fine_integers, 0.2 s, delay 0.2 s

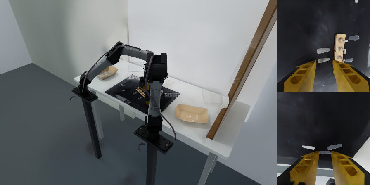R 208 -144 12, -3 -1 -100, 21 -98 0, 28. L 321 4 18, -27 -6 -96, -93 28 24, 38. Camera -539 -682 777, 61 54 -58, 66 -75 -1
20762,-14425,1223,31200,3360,-475,2786,32136,372,1754,17325,-22995,-1638,3849

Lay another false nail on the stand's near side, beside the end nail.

20565,-14679,928,31064,3479,-515,2402,32813,-37,3755,17500,-23009,-1150,3482
